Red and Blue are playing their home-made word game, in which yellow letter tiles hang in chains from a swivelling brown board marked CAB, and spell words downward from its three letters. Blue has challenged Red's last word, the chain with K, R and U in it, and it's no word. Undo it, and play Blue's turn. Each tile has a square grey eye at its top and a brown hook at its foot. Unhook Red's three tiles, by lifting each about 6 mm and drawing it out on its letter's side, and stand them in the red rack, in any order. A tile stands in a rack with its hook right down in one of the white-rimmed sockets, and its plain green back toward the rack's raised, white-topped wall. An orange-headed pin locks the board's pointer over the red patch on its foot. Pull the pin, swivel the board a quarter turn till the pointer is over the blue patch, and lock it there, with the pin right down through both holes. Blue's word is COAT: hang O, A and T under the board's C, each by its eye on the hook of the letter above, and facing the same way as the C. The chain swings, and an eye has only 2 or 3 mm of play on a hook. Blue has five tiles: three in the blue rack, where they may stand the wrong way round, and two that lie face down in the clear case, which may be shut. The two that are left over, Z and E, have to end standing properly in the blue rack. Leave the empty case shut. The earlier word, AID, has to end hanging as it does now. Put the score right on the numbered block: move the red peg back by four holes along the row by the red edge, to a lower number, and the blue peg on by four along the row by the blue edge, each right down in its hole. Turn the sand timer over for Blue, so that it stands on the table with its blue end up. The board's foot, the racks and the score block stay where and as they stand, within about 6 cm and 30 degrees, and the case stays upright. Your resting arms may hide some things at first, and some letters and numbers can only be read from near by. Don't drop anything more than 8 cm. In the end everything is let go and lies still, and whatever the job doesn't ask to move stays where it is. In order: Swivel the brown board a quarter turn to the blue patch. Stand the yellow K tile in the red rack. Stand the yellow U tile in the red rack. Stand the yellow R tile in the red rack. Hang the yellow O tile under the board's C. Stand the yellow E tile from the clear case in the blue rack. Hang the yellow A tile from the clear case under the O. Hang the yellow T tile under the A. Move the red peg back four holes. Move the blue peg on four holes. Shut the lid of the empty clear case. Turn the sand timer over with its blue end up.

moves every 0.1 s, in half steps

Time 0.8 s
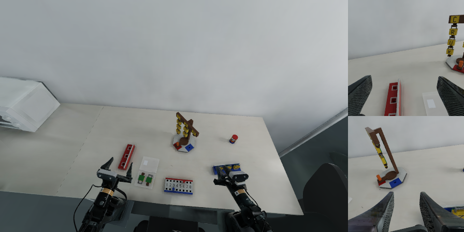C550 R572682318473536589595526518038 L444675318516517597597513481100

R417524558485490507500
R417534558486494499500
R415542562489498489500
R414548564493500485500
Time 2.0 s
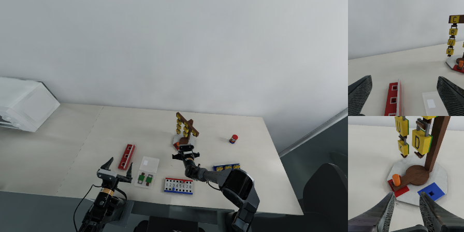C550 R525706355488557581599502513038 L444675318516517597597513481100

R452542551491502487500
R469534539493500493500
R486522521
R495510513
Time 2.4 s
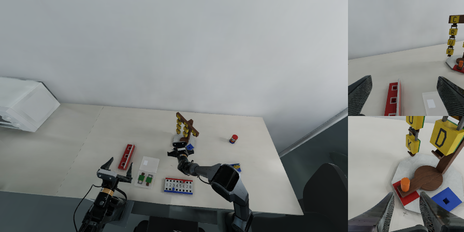C550 R520711360490560579599498513038 L444675318516517597597513481100

R499504508
R499502508
R499502506
R501502506
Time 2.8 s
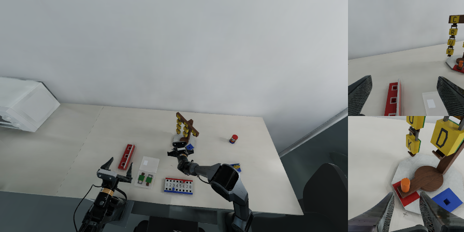C550 R520711360490560579599498513038 L444675318516517597597513481100

R500502504
hold
hold
hold
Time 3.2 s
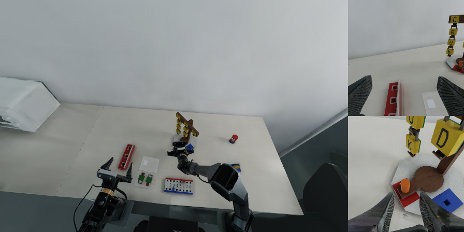C550 R520712361490560579599498513038 L444675318516517597597513481100

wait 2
R495504514502502502500
R490508527506502503500
R493512531506502501500
R494512527
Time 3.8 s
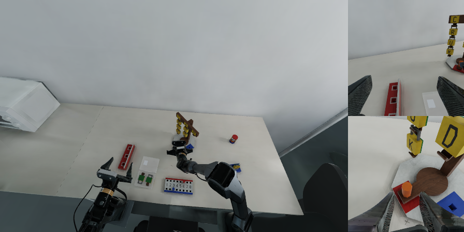C550 R519714364491560580599499513038 L444675318516517597597513481100

R496508526
R496508526
R496508526
R496508526
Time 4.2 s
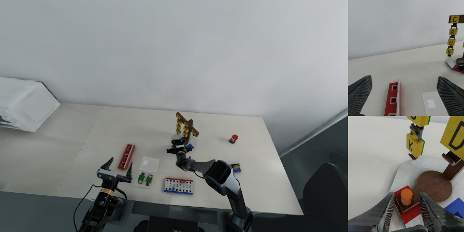C550 R519717368491559580599498512038 L444675318516517597597513481100

R497504516
R497500508
R496498502
R496498502
R496496502
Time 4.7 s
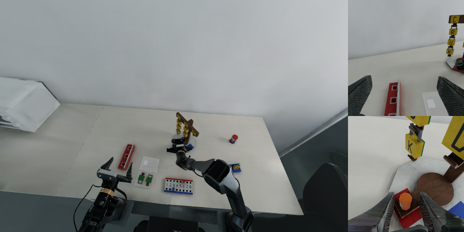C550 R519717369492559580599498512038 L444675318516517597597513481100

R496496502
R496496500
hold
hold
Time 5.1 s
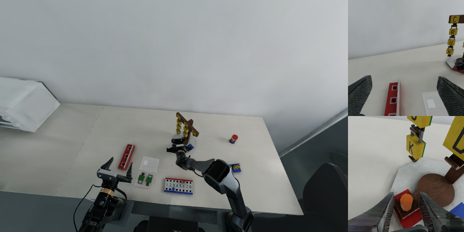C550 R518717370491558581599498512038 L444675318516517597597513481100

hold
R500500500500500502470
R500500500500500502470
R500500500500500500483
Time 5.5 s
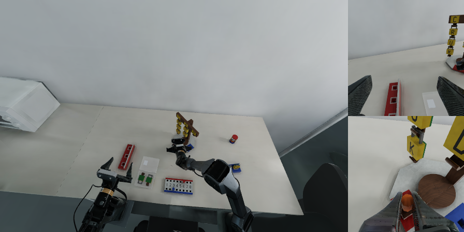C550 R518717370490558581599499512015 L444675318516517597597513481100

R502500500500500500493
R502500500500500500493
R502502500500502500494
R502494500
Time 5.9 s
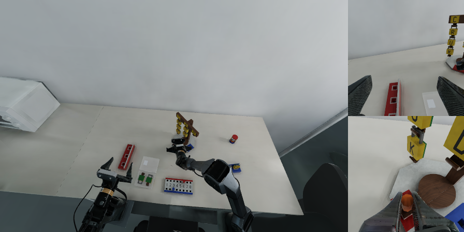C550 R518717370490558581599499512015 L444675318516517597597513481100

R502488500
R502482500500500500490
R500476500
R500478500
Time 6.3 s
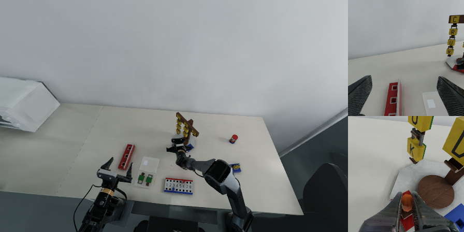C550 R518715370490558581599499513015 L444675318516517597597513481100

R502484500
R505490493
R509492485500498502490
R520494480
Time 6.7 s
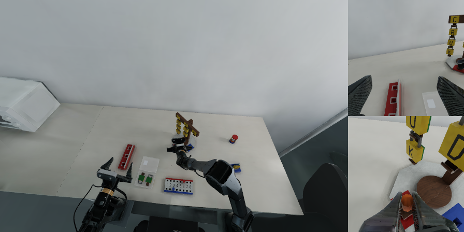C550 R519714369490558581599499513015 L444675318516517597597513481100

R526496477
R532496479
R538496480
R543496484
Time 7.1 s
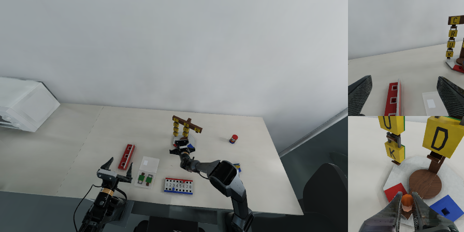C550 R523715365489559580599499514015 L444675318516517597597513481100

R545494486
R545494492
R548494496
R546494502
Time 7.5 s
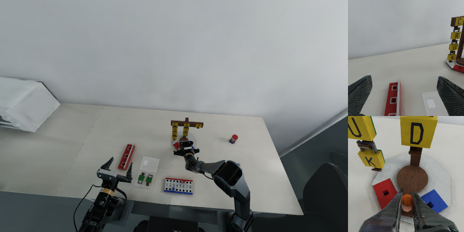C550 R530715364488559580599500514015 L444675318516517597597513481100

R545492508
R541494510
R539498512
R529502509
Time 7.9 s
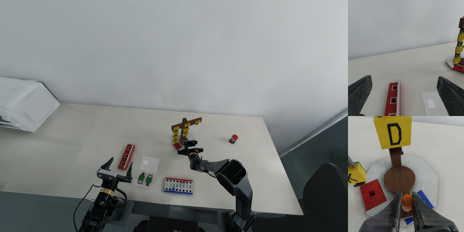C550 R536715365489559580599500514015 L444675318516517597597513481100

R521504508
R515504507
R513504505
R513504507
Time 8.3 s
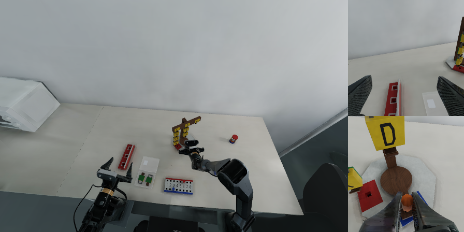C550 R537715366488558580599500515015 L444675318516517597597513481100

R515504509
R517504508
R517504510
R509508505
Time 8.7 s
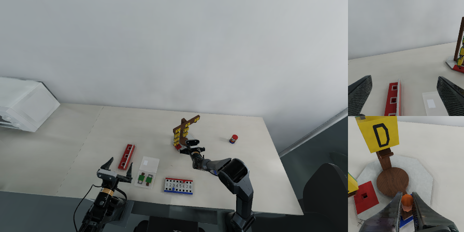C550 R539715367488558580599500514015 L444675318516517597597513481100

R500510500
R500508498
hold
hold
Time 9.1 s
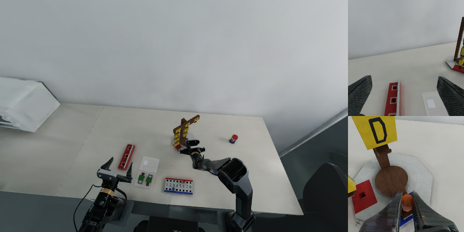C550 R539716367489559580599500514015 L444675318516517597597513481100

hold
hold
hold
hold
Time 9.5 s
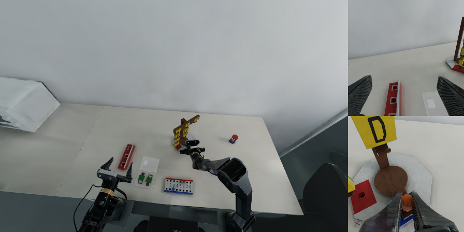C550 R539716367489558580599500514015 L444675318516517597597513481100

hold
hold
hold
R502506502
R504512502
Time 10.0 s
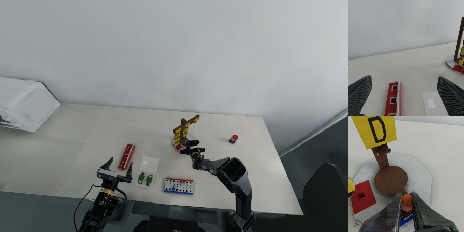C550 R539717367489558581599500513015 L444675318516517597597513481100

R504510502
R502506500
R502506500498500498520
R502506500498502498520
